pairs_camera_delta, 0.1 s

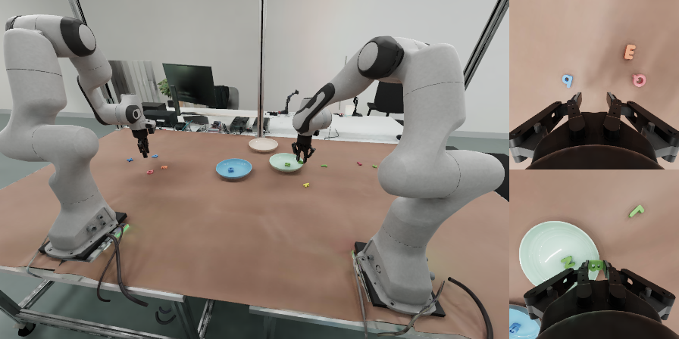R 260 -57 1153, 0 85 53, 79 33 -52, 29. L -632 -96 1211, -1 85 52, 25 51 -82, 52. Camera 625, 0 -85 -53

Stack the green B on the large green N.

R: position x=-17 y=-3 z=+5 rotation rx=+0.0 ry=-3.3 rz=-2.1 grip=-29 | L: position x=-34 y=-4 z=+5 rotation rx=-0.1 ry=+0.1 rz=-0.1 grip=-1
